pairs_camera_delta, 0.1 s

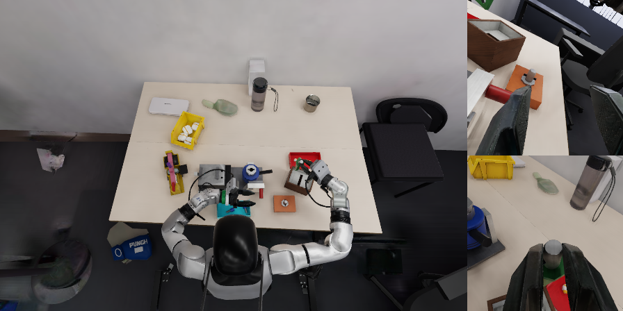R 273 27 926, -61 -55 56, 70 -71 7, 16. L 78 173 938, 100 5 2, -2 62 -78, 48. Camera 1058, -2 -41 -91

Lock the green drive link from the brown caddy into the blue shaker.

R: position x=-11 y=-24 z=-27 rotation rx=+8.0 ry=+1.0 rz=-4.2 grip=-16 | L: position x=-17 y=-3 z=-8 rotation rx=-3.1 ry=+7.1 rz=-4.5 grip=+4
